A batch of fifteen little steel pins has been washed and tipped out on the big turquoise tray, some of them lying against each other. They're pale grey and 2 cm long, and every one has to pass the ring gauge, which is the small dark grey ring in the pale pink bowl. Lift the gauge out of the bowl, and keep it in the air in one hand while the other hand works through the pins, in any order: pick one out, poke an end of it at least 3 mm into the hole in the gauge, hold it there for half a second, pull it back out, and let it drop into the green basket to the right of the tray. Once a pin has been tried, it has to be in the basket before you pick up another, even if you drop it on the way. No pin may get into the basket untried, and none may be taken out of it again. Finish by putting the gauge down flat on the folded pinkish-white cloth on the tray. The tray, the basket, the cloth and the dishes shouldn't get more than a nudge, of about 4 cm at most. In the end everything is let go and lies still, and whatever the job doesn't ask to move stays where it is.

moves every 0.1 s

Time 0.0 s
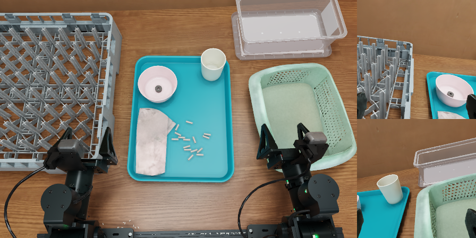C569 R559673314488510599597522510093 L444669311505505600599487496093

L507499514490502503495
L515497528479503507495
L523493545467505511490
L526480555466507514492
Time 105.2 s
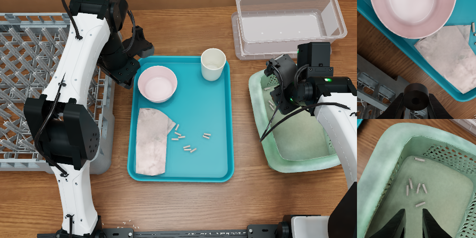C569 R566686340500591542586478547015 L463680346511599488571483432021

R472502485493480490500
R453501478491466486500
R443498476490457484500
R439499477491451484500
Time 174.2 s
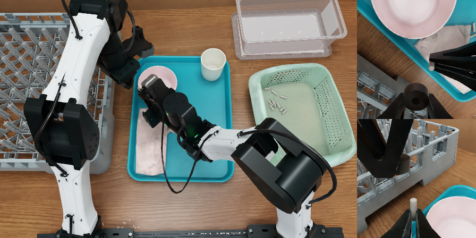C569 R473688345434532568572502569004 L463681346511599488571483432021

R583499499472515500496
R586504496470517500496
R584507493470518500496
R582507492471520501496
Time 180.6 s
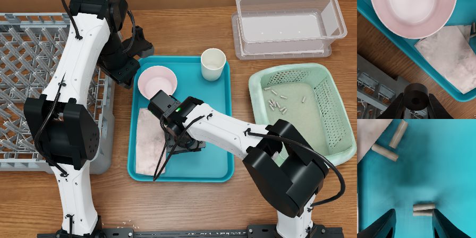C569 R500713312498600502599502514033 L463681346511599488571483432021

R510512491497501496500
R510512491497501496500
R508510493497501497500
R505505496
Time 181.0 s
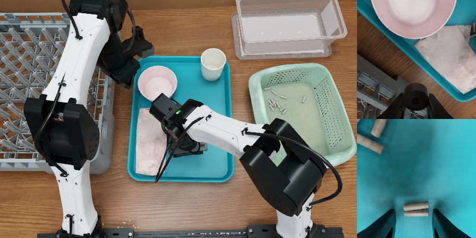C569 R502716310500600500599500513033 L463681346511599488571483432021

R502501498
R501501498
R501501499
R502501499
R502501499
R501501499
R501500499
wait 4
R501501499500500499467
R501500499500500499467
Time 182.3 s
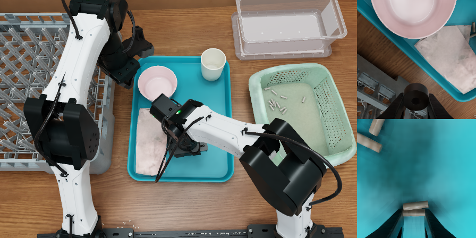C569 R502716309500600499599500513019 L463681346511599488571483432021

R500500500500500499481
R500500500500500500481
R499500501500500500481
R499496501501500501490
R497492503502500502490
R495484504504500504490
R494477506506500506490
R493477502506500506490
R490477499505500506490
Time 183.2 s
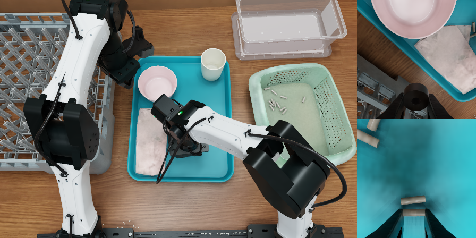C569 R503715309500600500599500512019 L463681346511599488571483432021

R491483499504500504490
R493489500503500503490
R495493501502500502490
R496496501501500501490
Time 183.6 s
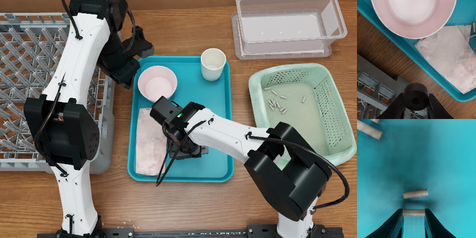C569 R502714308500600500599500512019 L463681346511599488571483432021

R496499501501499501490
R497502500500499500490
R498504500499499499490
R497505500
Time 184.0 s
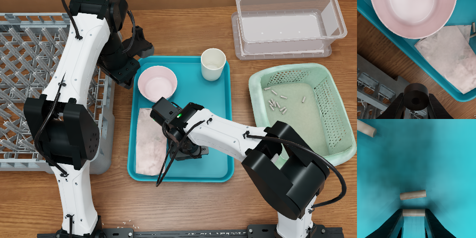C569 R503716307501600499599499512019 L463681346511599488571483432021

R496502501
R496501501
R496501501
R496501501
R496501501
R496501501
R496501501
R496501501
R496501501
R496501501
R496501501
R496501501
R496501501
R496501501500499500514
R496501501500499500509
R496501501500499500507
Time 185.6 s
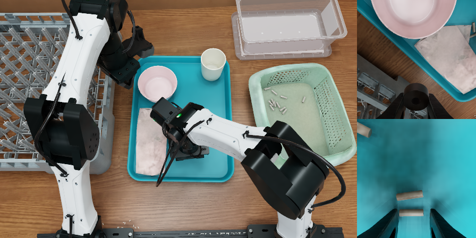C569 R504716307502600499599498512028 L463681346511599488571483432021

R494501501
R495501501
R495501502
R493494503502499503500
R491487505504499505500
R490479506505499507500
R488471508507499508500
R490472508507486507500
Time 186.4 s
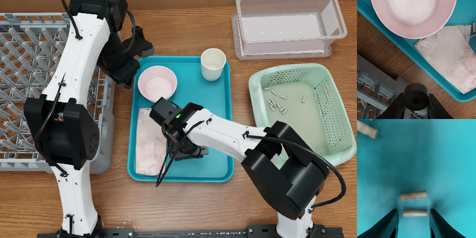C569 R503715307501600500599499513028 L463681346511599488571483432021

R492474508507472506500
R494478508507458505495
R496480508507449504495
R497481508507445503495
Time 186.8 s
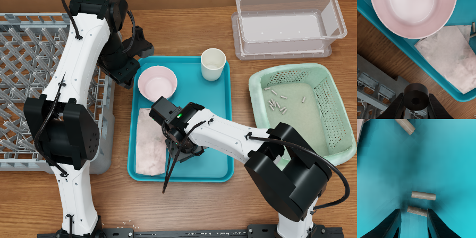C569 R502714308500600501588500548023 L463681346511599488571483432021

R498482507506443503500
R499482507506442502500
R500483507506441502500
R501484508506441502495
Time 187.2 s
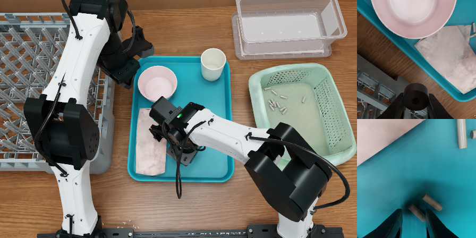C569 R502714308500600501549499587020 L463681346511599488571483432021

R502484508506441502495
R502485508506446502500
R502485508505451502500
R501484508505467503500
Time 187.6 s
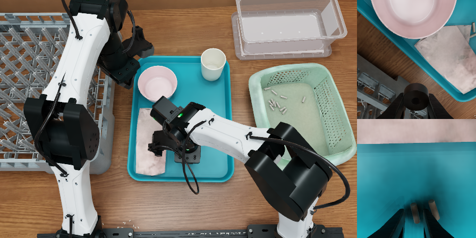C569 R503714308500600501500499600017 L463681346511599488571483432021

R501484507505480503500
R500484507504490504500
R500484507504495504500
R500484507504497504500
